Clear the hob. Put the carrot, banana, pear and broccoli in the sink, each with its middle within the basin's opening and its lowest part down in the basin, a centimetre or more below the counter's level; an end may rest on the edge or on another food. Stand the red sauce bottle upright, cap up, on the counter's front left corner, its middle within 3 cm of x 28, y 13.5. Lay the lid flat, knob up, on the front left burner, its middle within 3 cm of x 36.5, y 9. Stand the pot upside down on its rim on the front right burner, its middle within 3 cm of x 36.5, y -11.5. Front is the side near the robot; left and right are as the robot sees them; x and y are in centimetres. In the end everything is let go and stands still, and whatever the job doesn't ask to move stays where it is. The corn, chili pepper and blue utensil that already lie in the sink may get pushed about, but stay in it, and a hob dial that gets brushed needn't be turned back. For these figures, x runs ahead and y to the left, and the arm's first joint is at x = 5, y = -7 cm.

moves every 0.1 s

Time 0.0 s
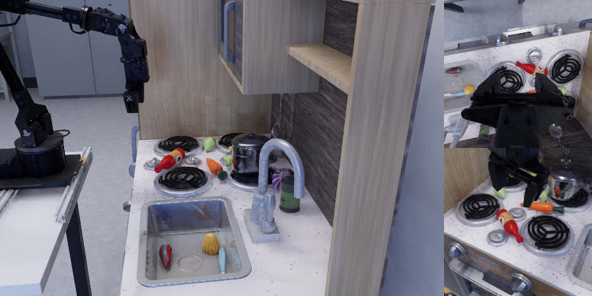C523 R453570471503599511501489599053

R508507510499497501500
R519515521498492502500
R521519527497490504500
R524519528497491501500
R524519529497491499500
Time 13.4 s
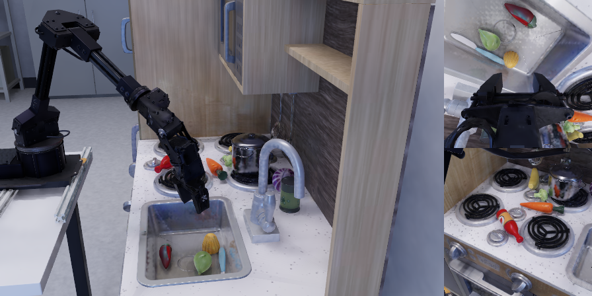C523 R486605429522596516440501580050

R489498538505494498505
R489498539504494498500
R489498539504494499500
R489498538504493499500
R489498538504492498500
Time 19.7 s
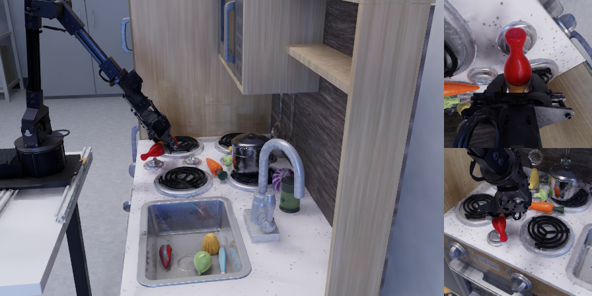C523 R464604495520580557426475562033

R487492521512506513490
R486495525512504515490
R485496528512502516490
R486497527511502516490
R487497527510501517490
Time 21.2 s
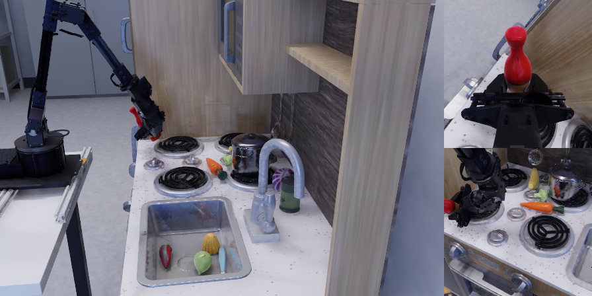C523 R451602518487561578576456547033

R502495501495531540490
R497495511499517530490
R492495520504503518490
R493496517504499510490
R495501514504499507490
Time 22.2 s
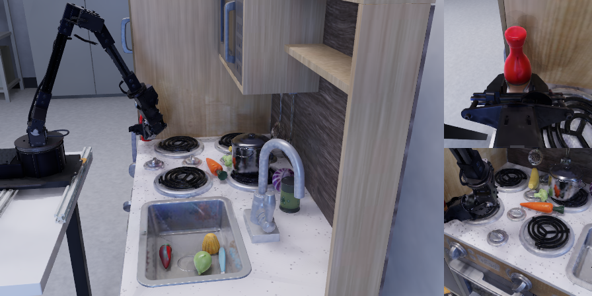C523 R447606526474551582595502530033

R502504502
R502504502
R503502502
R503502501
R503502501
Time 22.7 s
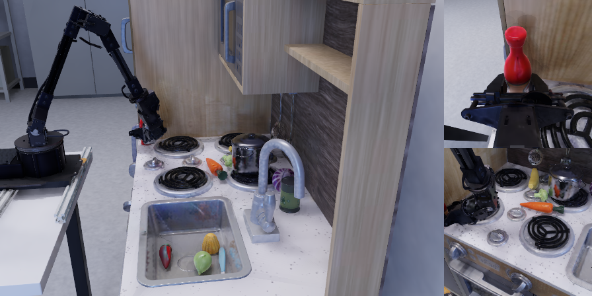C523 R447608527473551582595502530033

R503500502501500499521
R503499501501500499521
R502499501501500499517
R503497501
R503496501
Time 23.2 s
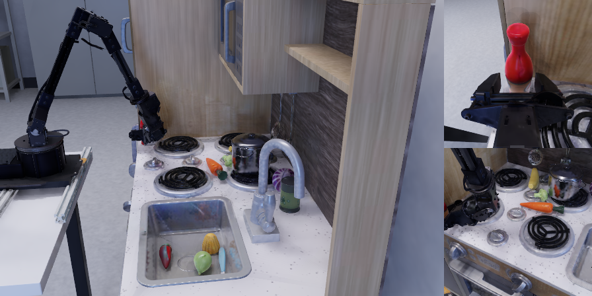C523 R447609527473550582595503530053

R503496501
R503497501
R502498501
R501498501
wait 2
R508487481
R516474463
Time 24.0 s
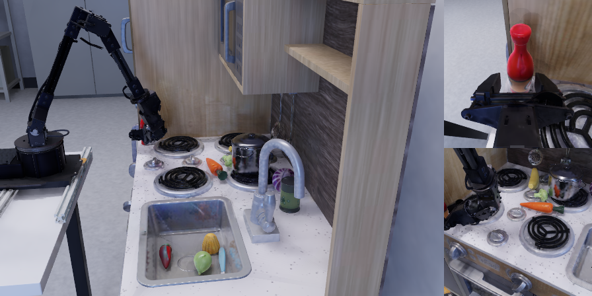C523 R447607523471550581594502533053

R528472464502510501500
R533478473503517501500
R525485481503513502500
R524486483503511502500
R528486482504512502500
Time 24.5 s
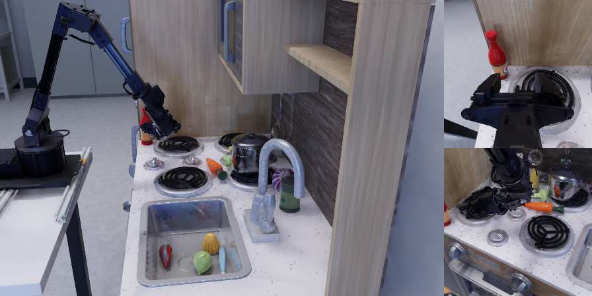C523 R461598512486546588599504514053

R531485480504513501500
R520490486503509501500
R520491487503508501479
R526488484504509501479
R531487480504511501489
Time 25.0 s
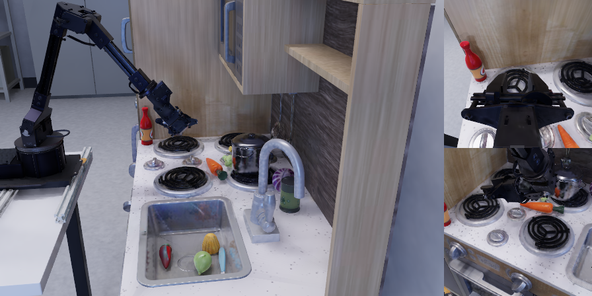C523 R474591505501541591600502497033

R519492486503508501500
R519493486504506502500
R525491484505507503500
R530490480505508502500
R519495486503505502500
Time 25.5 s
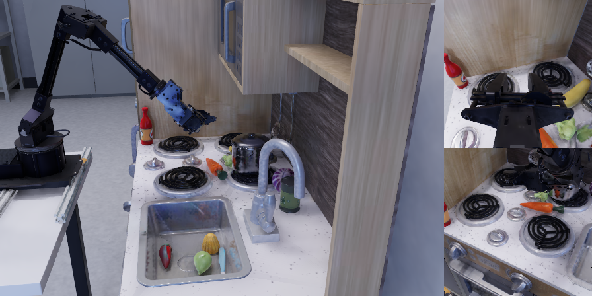C523 R486586498512535593599504486032

R520496485503505501500
R525493483504505501500
R530492479504506500500
R520496485503505501500
R519499486503504501500
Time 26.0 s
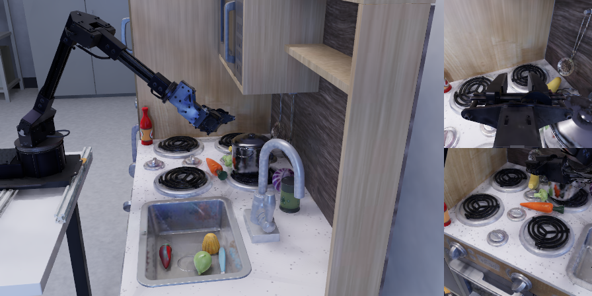C523 R498582491520530593598503478032

R526498483504503500500
R529499480504504499500
R520502484503503500500
R515503488502502501500
R515502489502501500500
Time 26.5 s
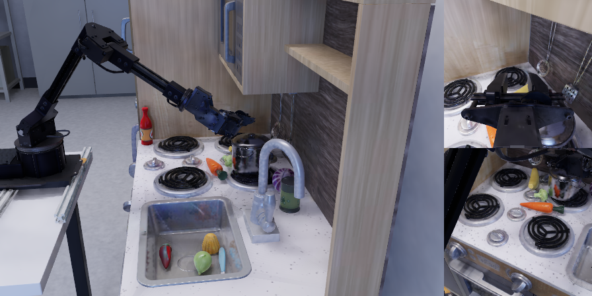C523 R509580484524525594597501474032

R514502489
R511502490502502501500
R508503492
R507502493502501501500
R506502494
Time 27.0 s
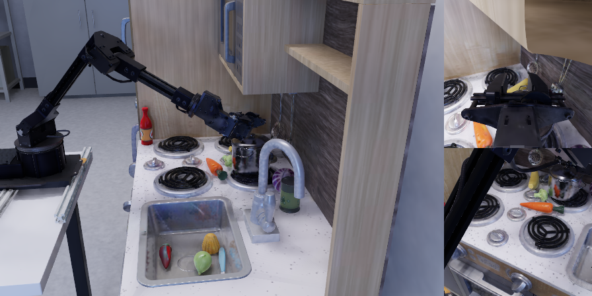C523 R514580481527523594596500473032

R505503494501500501500
R505503494501500500500
R506502494
R503502496
R500503498
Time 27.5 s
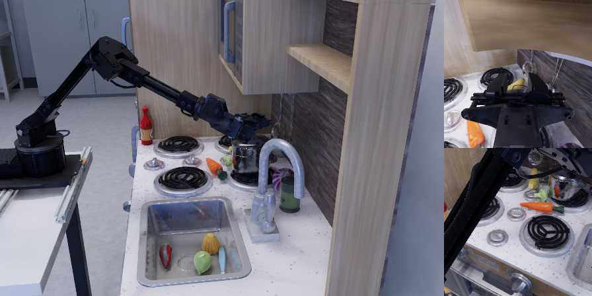C523 R517580479527522594596498473032

R499503498
R499502498
R499502498
R499502498
R499502499
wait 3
R500507500
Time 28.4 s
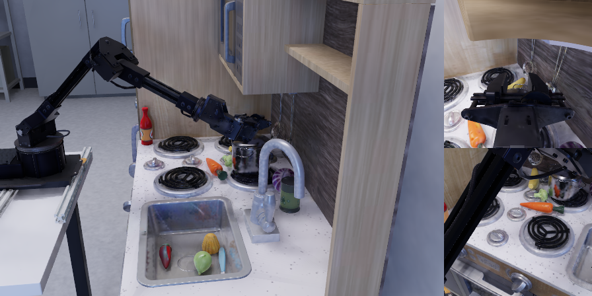C523 R517581479527522594596500473032

R500512500
R500513500
R501511500500501500500
R501509500
R501506500
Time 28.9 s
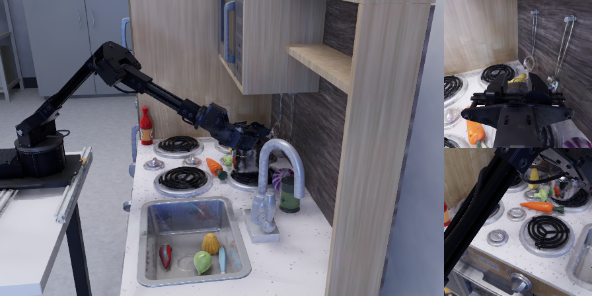C523 R517585479526522594596502473032

R501507500
R500507500
R501508499
R501505500500501499468
R501503500500501499468
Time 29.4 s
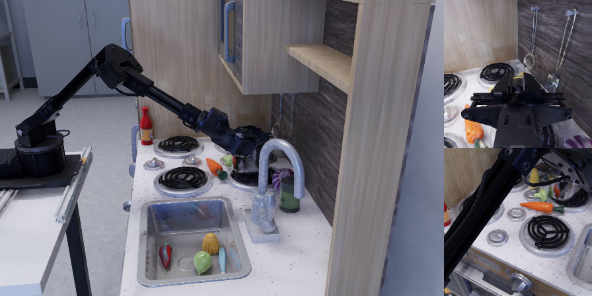C523 R517587479526521594596501473017

R500502500500500500483
R500502500500500500485
R500502500499500500485
R500502500499500500485
R500502500
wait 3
R500486500
R500470500
R489470510499498498490
R478475519498495495490
R476479522498494496490
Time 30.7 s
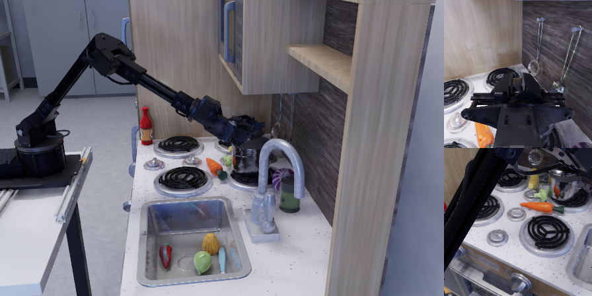C523 R512581482525521595597501474016

R474488525499493498490
R471493528499491498490
R471495527499491499490
R472497527499491500490
R472499527499491499490
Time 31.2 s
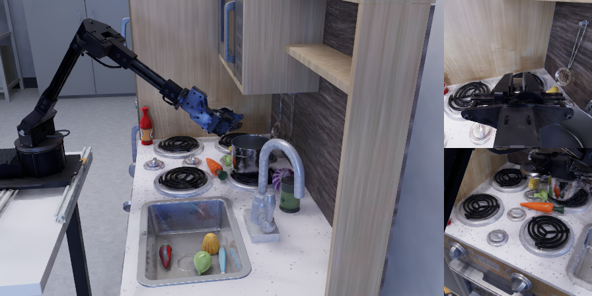C523 R500581493513522597599501486016

R472501526500491499490
R472504526500490500490
R471506526500489500490
R472507525500489500490
R472508526500489500490
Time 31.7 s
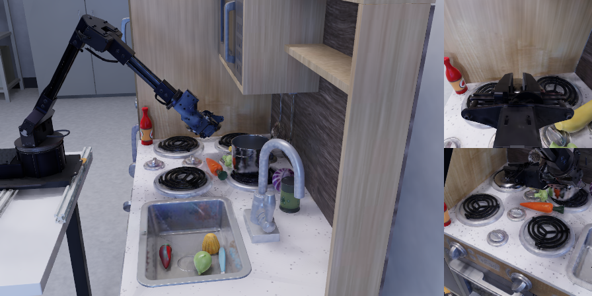C523 R487587505498522597600503502016

R472509525501489500490
R471511525501488500490
R471513525501488500490
R473512523501488500490
R476511520500489501490
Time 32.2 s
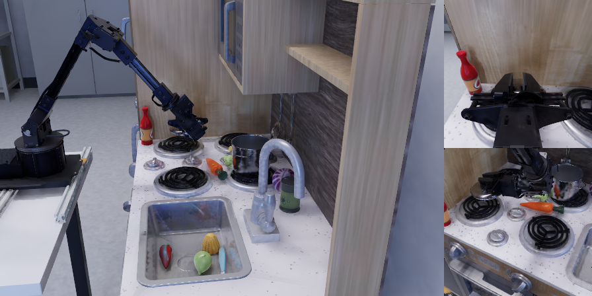C523 R475593516481522596598501519016

R481508515500492501490
R489509509501495500490
R494511505501497500490
R496511503
R497508502
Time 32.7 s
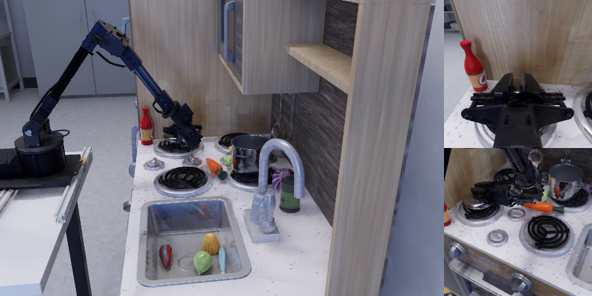C523 R471599519475521595597502525016

R497506503
R498505503
R498503503
R499503502
R500504502
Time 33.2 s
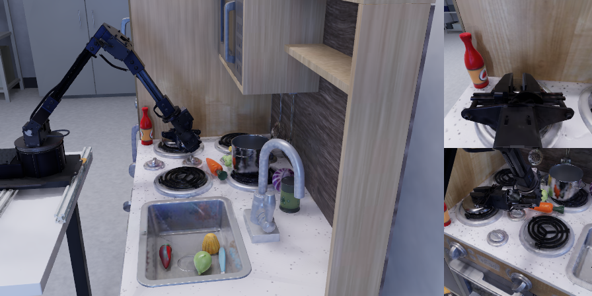C523 R470602519474520594596502526016

R500503502
R500500502500499499517
R499499502500499499517
R500499502500499499513
R500499502
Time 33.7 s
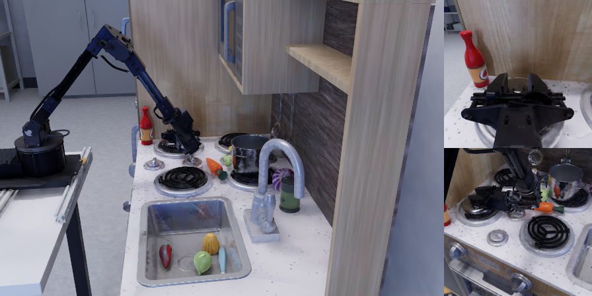C523 R469603519474520594596502527032

R500498502
R500498502
hold
hold
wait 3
R507480486501507499500
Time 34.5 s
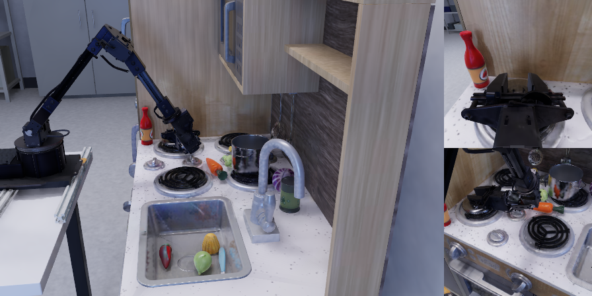C523 R469602519473520594596502527032

R512460472503513499500
R517463466504515499500
R520476464503516500500
R517485465503515502500
R510491476502510502500
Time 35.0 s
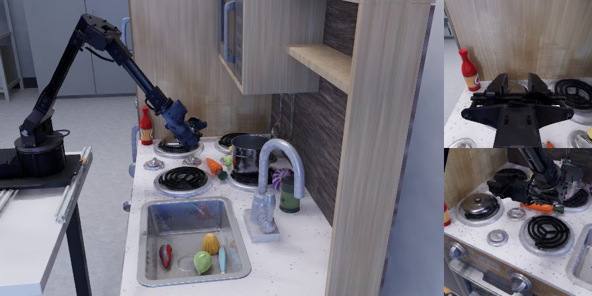C523 R478591505496517598600499505032

R511492476502509501500
R514492470503511501500
R518491465503513501500
R513493474502509501500
R513495475503508500521
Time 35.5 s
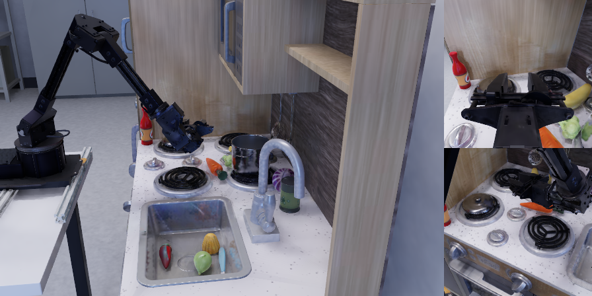C523 R484588493510514598599500490037

R517497470504510501521
R519498465504512502511
R513501473503509502500
R512501473503508501500
R516500469503508500500
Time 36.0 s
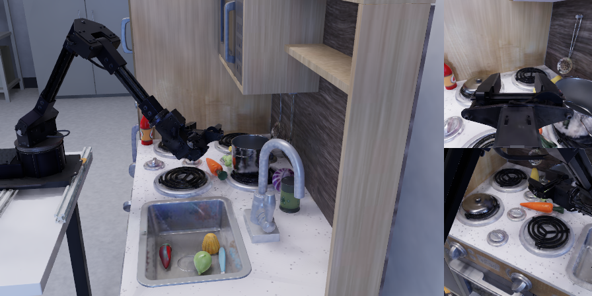C523 R492587481524510597597501476053

R518501464503510500500
R512502473503508501500
R512503474503506500500
R516503470503506499500
R517504468503507499500
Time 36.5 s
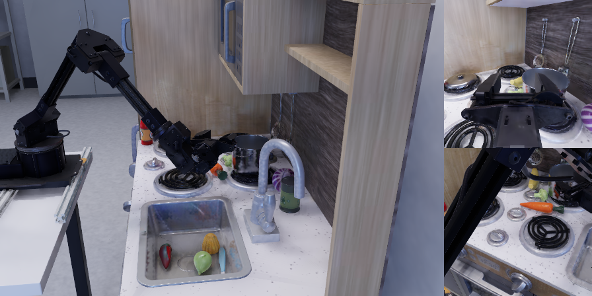C523 R500587467535506593594500465053

R512504474503506500500
R510509484503503500500
R510512490
R509513492
R507511493502501501500
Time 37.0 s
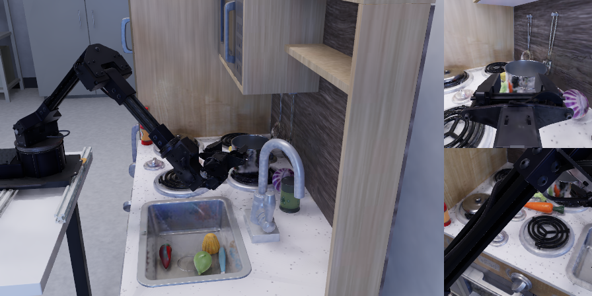C523 R505591461539504592592499461053

R506508494
R504507494502501501500
R504506495
R504505494502500500500
R504505494
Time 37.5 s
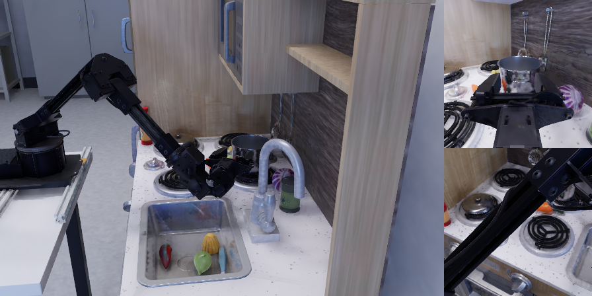C523 R508594460539503592592499461053

R503505495
R501503496
R500501497
R499501497
R499500497
R499500497
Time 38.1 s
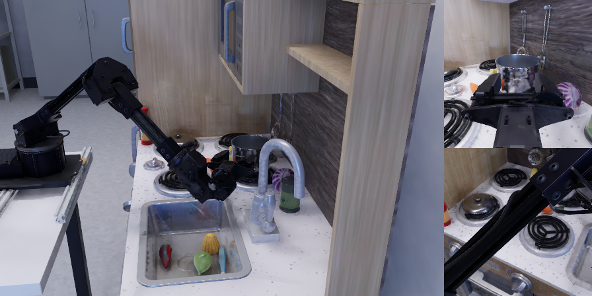C523 R509595459539502592592499461053

R499500497
hold
hold
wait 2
R503502508
R506504514501501500500
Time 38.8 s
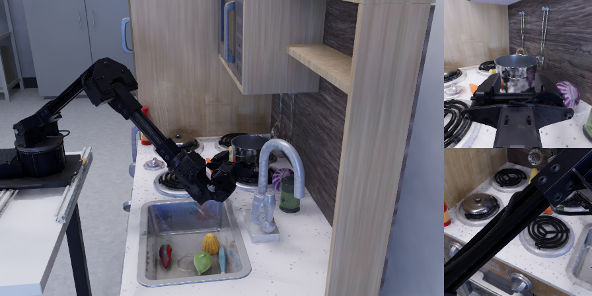C523 R509595459540500592592500460053

R506505515
R504504516
R504504514
R504505511
R503504508
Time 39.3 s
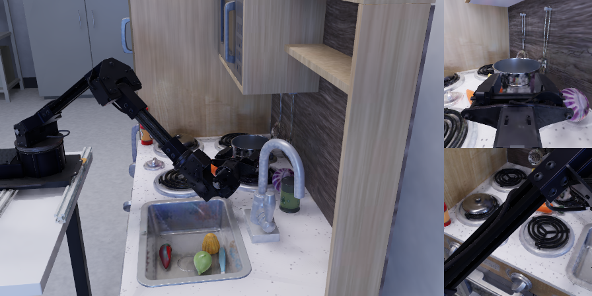C523 R511595464539498592592501461053

R503503508
R503504509
R503504510
R502504508
R502503505499500500460
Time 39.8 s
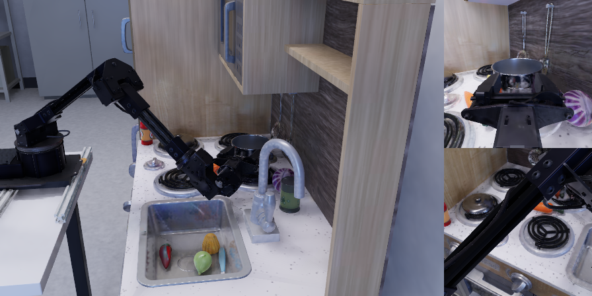C523 R512596466539498592592501461046

R501502503499500500460
R501502502499500500462
R501503502499500500465
R500503502499500500465
R500502502499500500465
R501502501
hold
R500501502
hold
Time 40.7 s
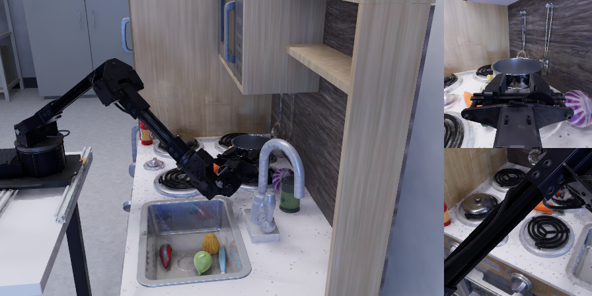C523 R512596467539498592592501461036

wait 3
R499486498
R497470496
R488470494496498493490
R480469492492496484490
R486479493486497468490
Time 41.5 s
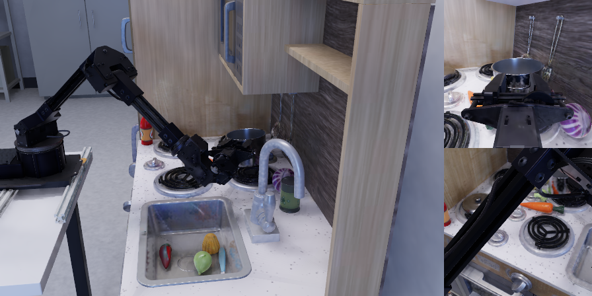C523 R509590467537504593592482464036

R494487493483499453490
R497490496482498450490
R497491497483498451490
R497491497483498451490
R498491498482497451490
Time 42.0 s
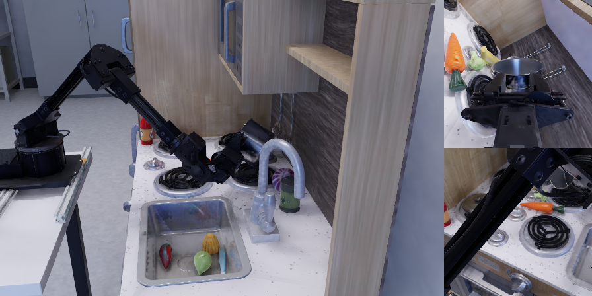C523 R508590466537504593537407490036

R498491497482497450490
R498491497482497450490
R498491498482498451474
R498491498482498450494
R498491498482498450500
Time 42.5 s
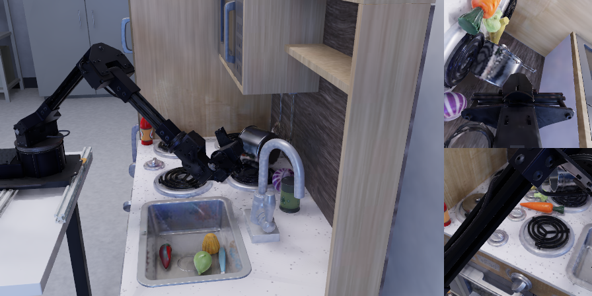C523 R508589466537504593445420525000

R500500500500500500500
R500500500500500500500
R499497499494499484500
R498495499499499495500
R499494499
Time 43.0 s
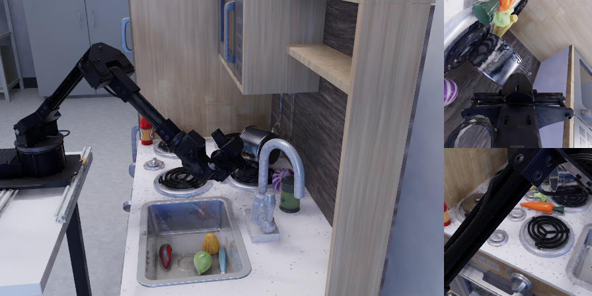C523 R508589466537504593437428528000

R499495499
R498495499
R498495499
R499496498
R499498499
hold
R499498500502504507540
R498498502504508513540
R497500503505509514540
R498502502504510515522
R497503503504510516508
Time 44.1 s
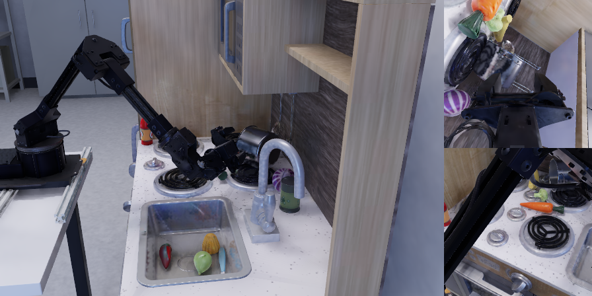C523 R507590466548507588459413529052

R497501504505510515500
R497500504505510514500
R497501505505510515500
R497500505505510515500
R497500505504510514500
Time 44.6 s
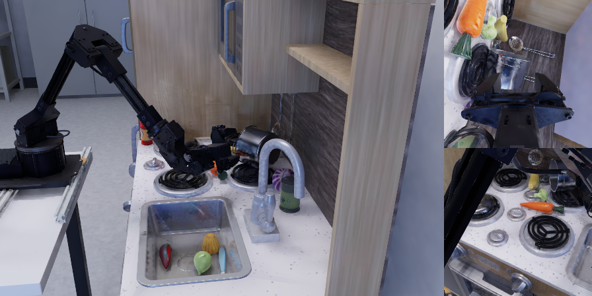C523 R506591467561514578490404525052

R496500505505510514500
R496501505505510514500
R496501505505510514500
R496501506505511514500
R497500504503506508500
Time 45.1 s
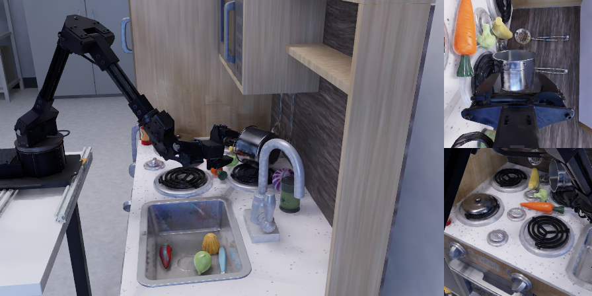C523 R504592469570524568518403515052

R498499504
hold
hold
R504503506
R508507510500499500500
R510507512
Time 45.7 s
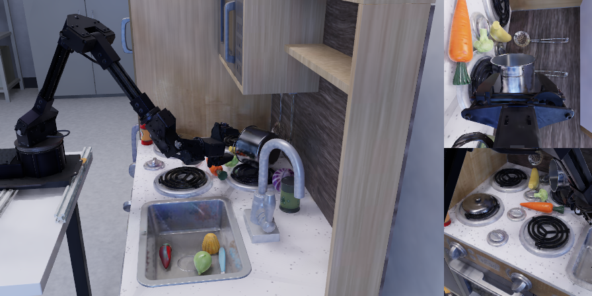C523 R505592472569523568519403514052

R507505507
R506505505
R507505504
R508505505
R507505506
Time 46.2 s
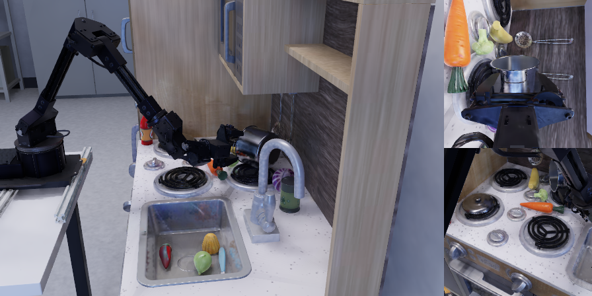C523 R508594474569523569519403514052

R507505506
R505503504
R504503503
R505503502
R504502501500500500460
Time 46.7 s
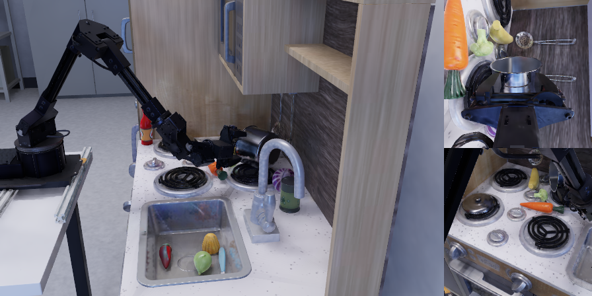C523 R510595476569523569519403514045

R503502501500500500460
R502501501500500500462
R502501500500500500465
R502501500499500499465
R502501500499500499465
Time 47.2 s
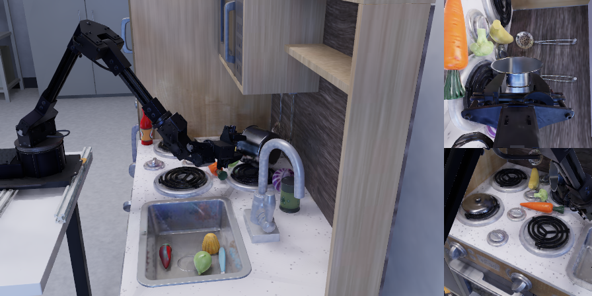C523 R510595476569523569519403514036

hold
hold
hold
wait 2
R492490498498494495490
R485479495496489490490
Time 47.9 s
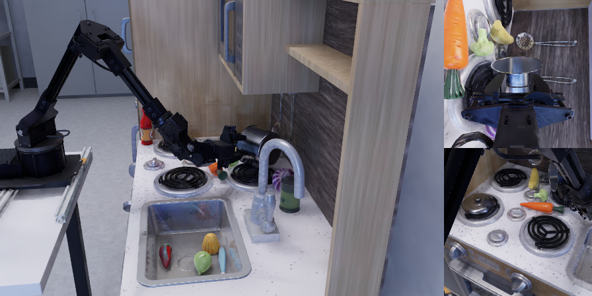C523 R509595476566524571516403518036

R480476492495487487490
R480473488495488485490
R487481490483490473490
R495490494472490460490
R497494498470490458490
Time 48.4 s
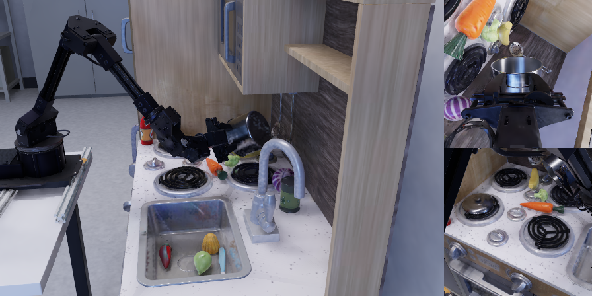C523 R504589473560520578464420548036

R497494499470490458490
R497495500470489458490
R497495500470489458490
R485495493483487472490
R472497486495485487490
